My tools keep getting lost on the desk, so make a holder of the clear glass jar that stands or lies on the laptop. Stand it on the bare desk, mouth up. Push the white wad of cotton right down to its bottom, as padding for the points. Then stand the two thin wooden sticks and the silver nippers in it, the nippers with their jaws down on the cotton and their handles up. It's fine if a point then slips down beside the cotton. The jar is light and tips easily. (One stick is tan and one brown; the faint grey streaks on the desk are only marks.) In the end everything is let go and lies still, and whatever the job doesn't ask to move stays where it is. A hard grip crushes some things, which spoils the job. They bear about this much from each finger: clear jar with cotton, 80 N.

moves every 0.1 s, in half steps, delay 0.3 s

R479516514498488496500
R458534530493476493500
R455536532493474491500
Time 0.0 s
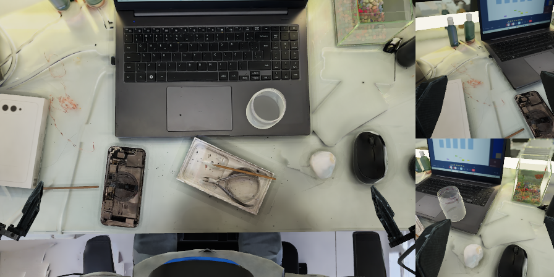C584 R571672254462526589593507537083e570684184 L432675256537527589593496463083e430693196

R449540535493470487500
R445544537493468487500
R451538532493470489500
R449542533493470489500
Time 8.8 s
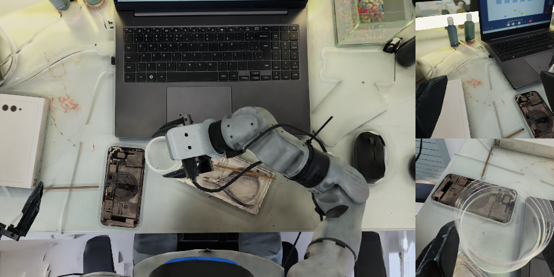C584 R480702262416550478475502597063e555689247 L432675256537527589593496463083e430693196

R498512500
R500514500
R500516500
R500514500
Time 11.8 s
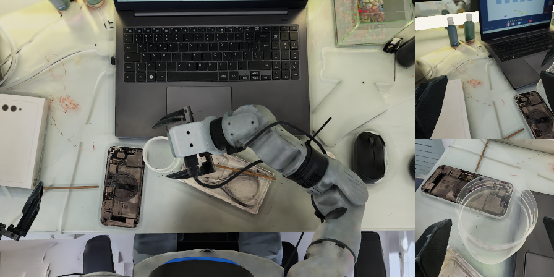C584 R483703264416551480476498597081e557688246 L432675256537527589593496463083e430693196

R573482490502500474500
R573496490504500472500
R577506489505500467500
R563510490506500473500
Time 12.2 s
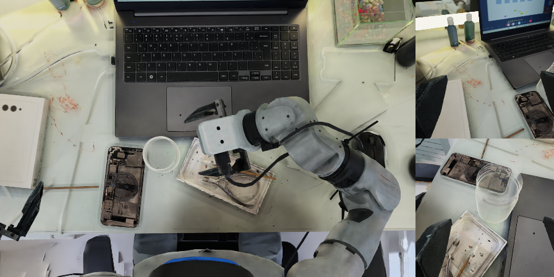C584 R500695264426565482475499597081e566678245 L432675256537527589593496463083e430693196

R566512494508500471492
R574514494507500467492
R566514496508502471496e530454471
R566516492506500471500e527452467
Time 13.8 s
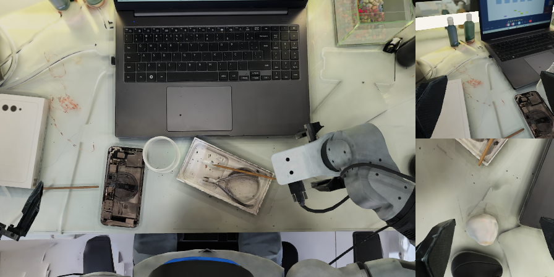C584 R545702259484599496475500597074e581653226 L432675256537527589593496463083e430693196

R534508499503502486500
R530508499501504488500
R528506500501504490500
R526506500501504492500
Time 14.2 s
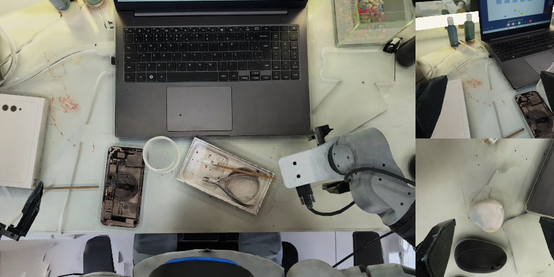C584 R550703259492600498474500597074e581651224 L432675256537527589593496463083e430693196

R526506498501504492500
R524506498501502492500
R520504498501502492500
R516504501499504494500
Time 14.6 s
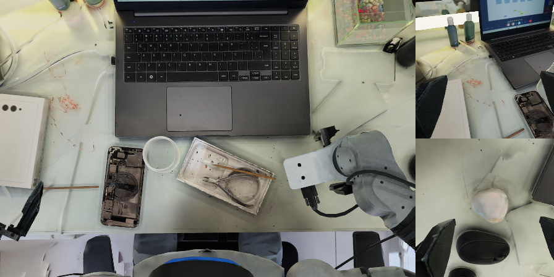C584 R553703258496600499475500597074e581650222 L432675256537527589593496463083e430693196

R512504501
R510504501
R510504499
R510502499
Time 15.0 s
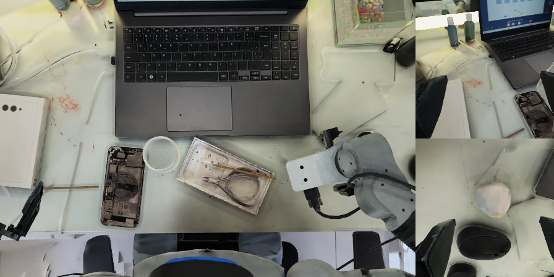C584 R554703258498600500474499596074e581649221 L432675256537527589593496463083e430693196

R508502501
R506500501
R504502500
hold
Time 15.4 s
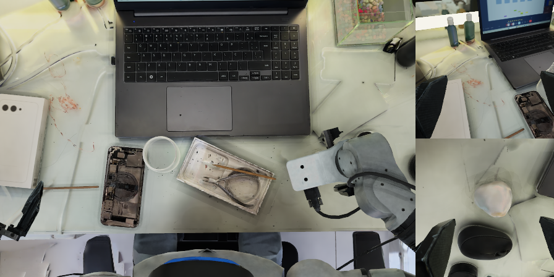C584 R555704258499600500475500597074e581649221 L432675256537527589593496463083e430693196

hold
hold
hold
R498526500
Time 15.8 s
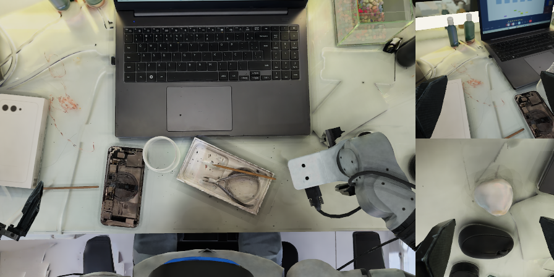C584 R555704258499600499476501597074e581651222 L432675256537527589593496463083e430693196

R496554500
R494566501500498500500
R496562500
R498544502
R498532502
R500516502502498500460
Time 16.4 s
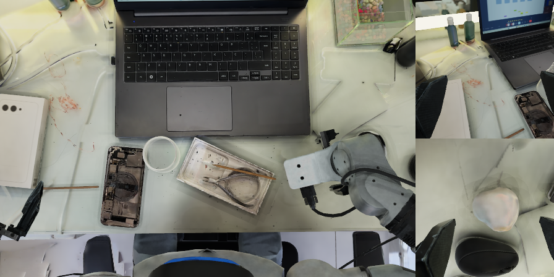C584 R555714258499600498476501597074e581654224 L432675256537527589593496463083e430693196

R498508500502498500460
R498502500502498500460
R498500500500498500460
R498500500500498500461
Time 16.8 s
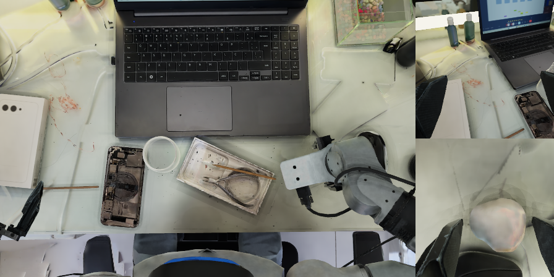C584 R555718258499600499476501597042e582657225 L432675256537527589593496463083e430693196

R498500500500498500461
R496500500500498502461
R496478500
R496456500
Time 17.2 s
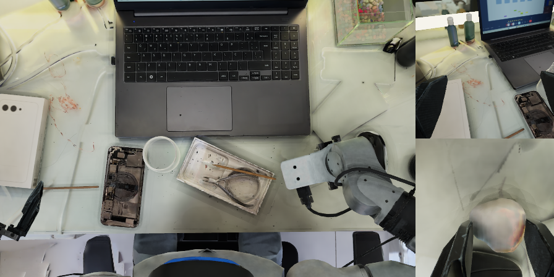C584 R555718258500600500475500597040e581656224 L432675256537527589593496463083e430693196

R470424501501496512490
R440408499500488524490
R422422499498484528490
R418446499498484526490
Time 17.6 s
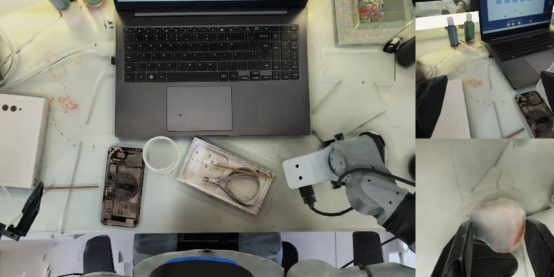C584 R554711259499600501475499597040e581654225 L432675256537527589593496463083e430693196

R418460499498486524490
R447474497499492516490
R448478499499492514490
R438480499501488512490
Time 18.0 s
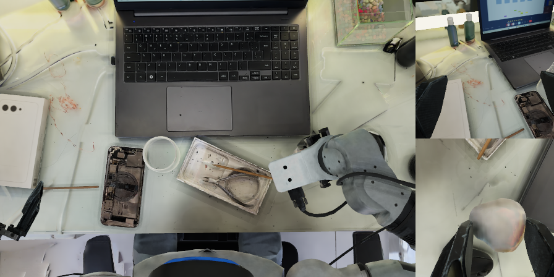C584 R540700260483599501465493593040e580653228 L432675256537527589593496463083e430693196

R420474503501486514490
R449486496499492508490e479492540
R450490498498494504490e472484543
R440490499498490502490
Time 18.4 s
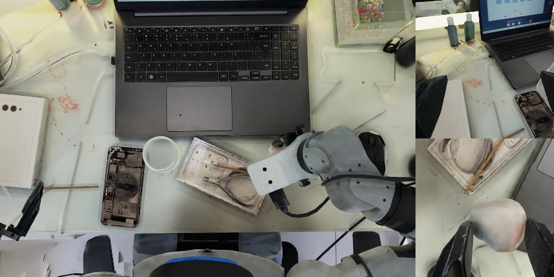C584 R527695261474597502457487589040e576655237 L432675256537527589593496463083e430693196

R422488499498486502490
R452494500
R452494504500496496490
R440494505501492492490
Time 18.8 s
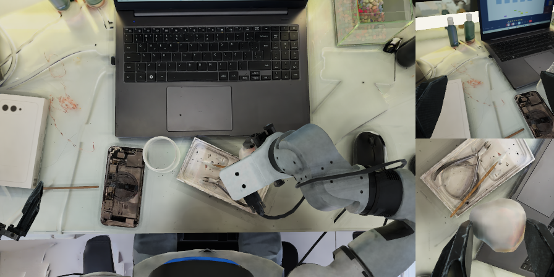C584 R517693260472596500450485585040e570654245 L432675256537527589593496463083e430693196

R420490507503486490490e410464550
R449494511503496492490e440468527
R451498508499496488490
R442502505499492484490
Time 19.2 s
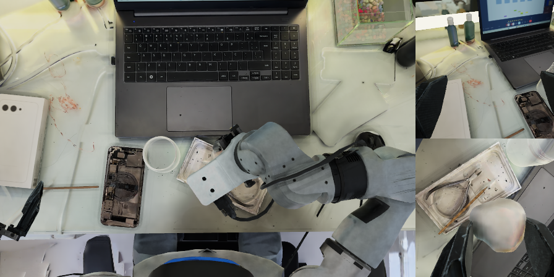C584 R505691260476597500442485580040e558651254 L432675256537527589593496463083e430693196

R432498506500490482490
R449498513503494486490
R459498514503496488490
R465498511503496488490e449472494
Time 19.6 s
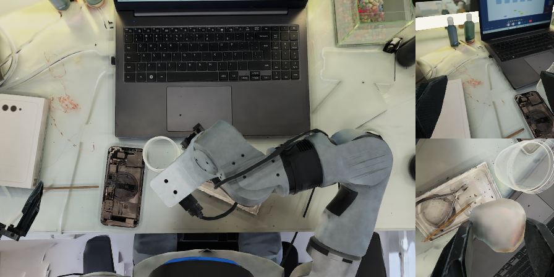C584 R495691260485599499436491576040e545646258 L432675256537527589593496463083e430693196

R467496509501496488490e451470490
R474498504499498490490
R478500502497498492490
R482498502499498494490
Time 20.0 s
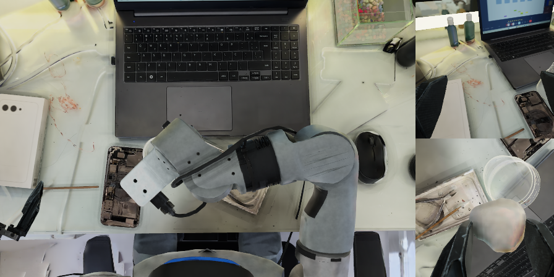C584 R488691262493600501432495573040e534643258 L432675256537527589593496463083e430693196

R484496503499498494490
R482496504
R482496506502498496490e475480486
R484494505e479478486
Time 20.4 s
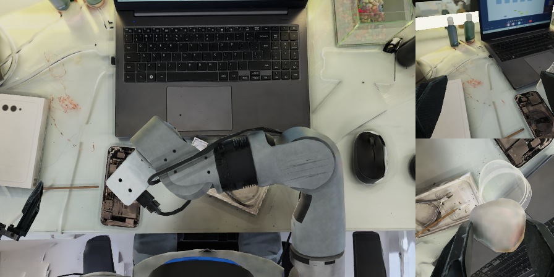C584 R485692262498600499431499572040e529641257 L432675256537527589593496463083e430693196

R492496501
R496500498
hold
R496496500
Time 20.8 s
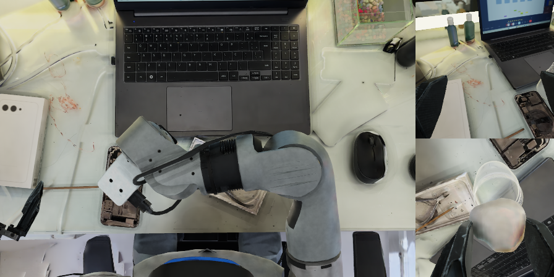C584 R483691263501600500430500571040e526639256 L432675256537527589593496463083e430693196

R498496500
hold
hold
hold
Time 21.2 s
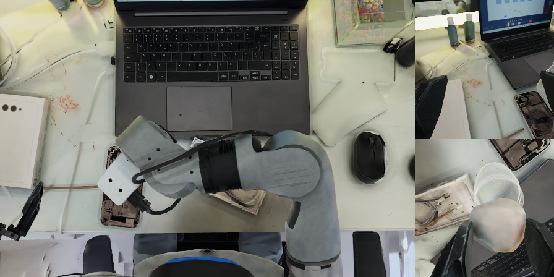C584 R483691263500600500430500571040e525639256 L432675256537527589593496463083e430693196

hold
R496514500
R492530501
R492536499
R496530500500502498490
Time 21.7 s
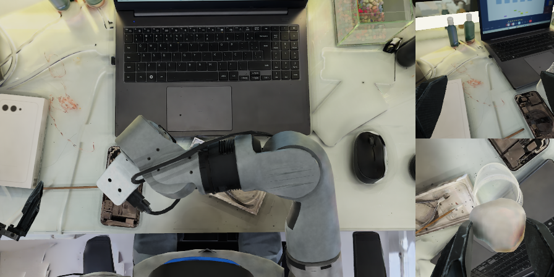C584 R482691263500600500430500571040e525639256 L432675256537527589593496463083e430693196

R498516502500502498517
R500508502500502498517
R500504502500500500514
hold
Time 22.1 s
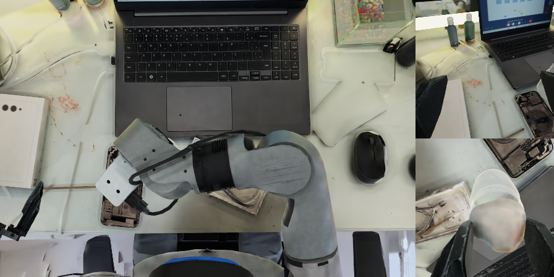C584 R481696262500600499430501571041e524641256 L432675256537527589593496463083e430693196

hold
hold
hold
R502490502
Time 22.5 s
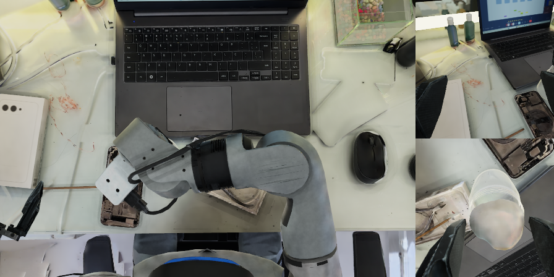C584 R481697262500600499430501571055e523642256 L432675256537527589593496463083e430693196

R502478500
R500462500
R498450498
R498464500500500500460e501470486
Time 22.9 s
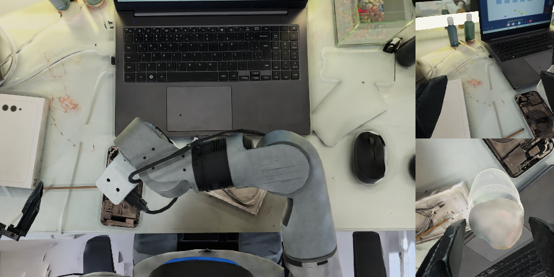C584 R482695262501600500430501571055e523640256 L432675256537527589593496463083e430693196

R498482498498502500460e499480490
R500498496496502500460
R502500500496502500478
R500498500498502500494
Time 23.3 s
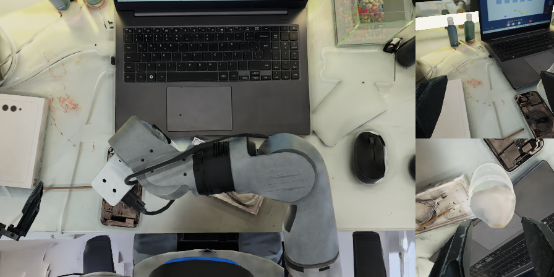C584 R481690262501600501429500571023e524637254 L432675256537527589593496463083e430693196

hold
hold
hold
R500520500
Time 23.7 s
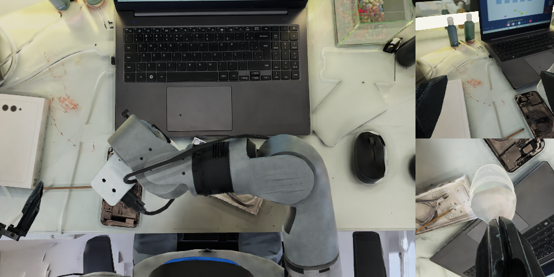C584 R481690263501600500430501571000e523637254 L432675256537527589593496463083e430693196

R500540500
R502556498
R502560496
R502560498
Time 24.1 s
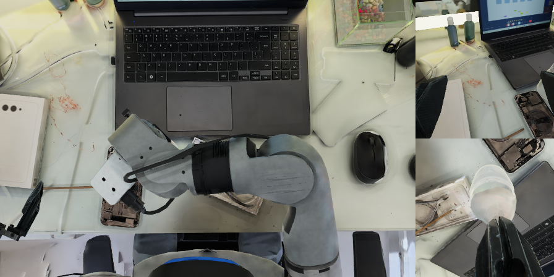C584 R481692263500600499431501572000e523638255 L432675256537527589593496463083e430693196

R500560498
R500554500
R498548502
R498536502
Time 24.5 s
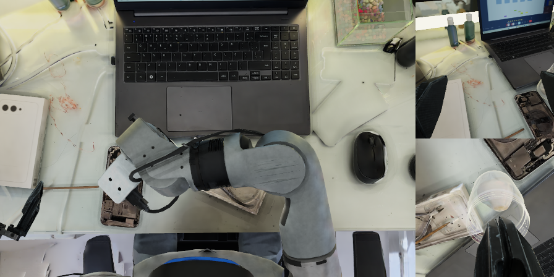C584 R482703262501600498431502572000e522644257 L432675256537527589593496463083e430693196

R498526500
R498482504
R498446502
R496400500
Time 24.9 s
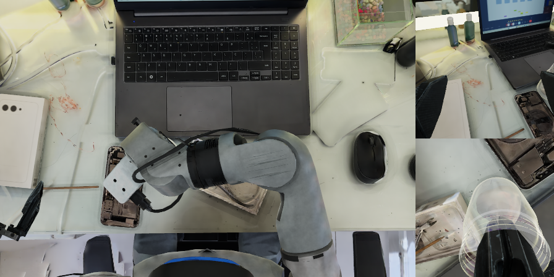C584 R482709262501600499431502572000e522646257 L432675256537527589593496463083e430693196

R495378492
R495416490
R497466490
R499498492
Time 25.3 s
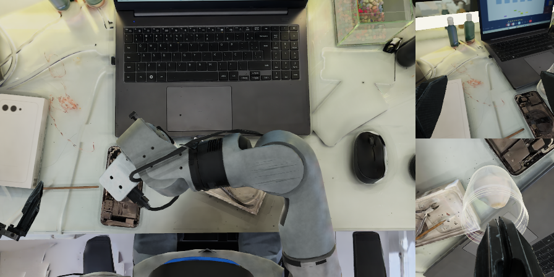C584 R482693264501600502431500572000e523640256 L432675256537527589593496463083e430693196

R498500496
R498500496
hold
hold
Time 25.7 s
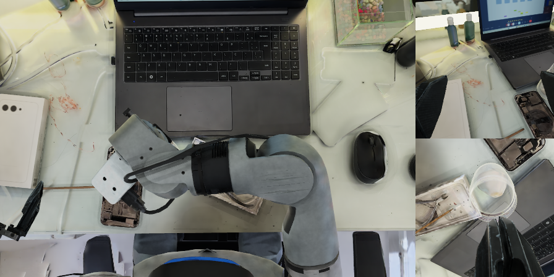C584 R481691263501600500431501572000e523637254 L432675256537527589593496463083e430693196

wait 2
R512504497501484508500
R522508494501470514500
R529510491504460518500
R525510492508454519500
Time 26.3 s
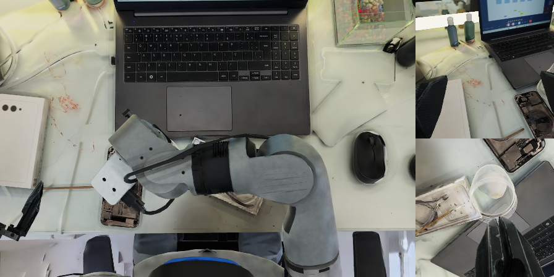C584 R483691262498600498428500569000e527637255 L432675256537527589593496463083e430693196

R525510490510452517516
R527510490512452517516
R527512488511452515512
R529512489513454515500
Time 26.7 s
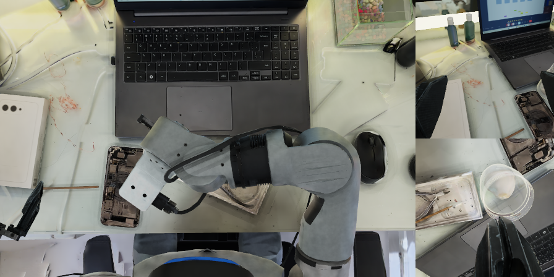C584 R488693262489599498416491553004e537639257 L432675256537527589593496463083e430693196

R529512487513452513500
R529512487513450511500
R531514489515450509500
R531514487515450507500
